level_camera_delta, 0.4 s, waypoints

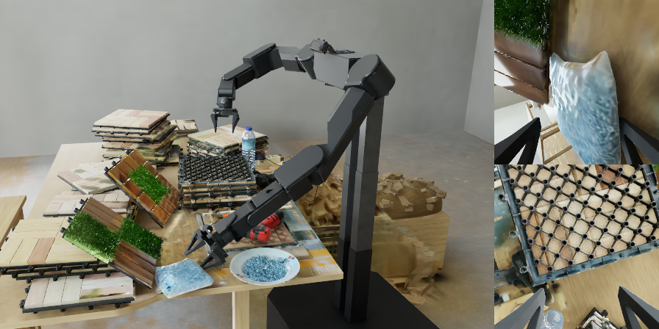R -99 629 2160, -6 91 -41, -99 0 14, 72. L -164 836 1421, -77 55 -33, 51 84 21, 74. Camera 878, 0 34 94, 100 0 0

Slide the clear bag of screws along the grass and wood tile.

R500500500500500500501 L499499502501499500486
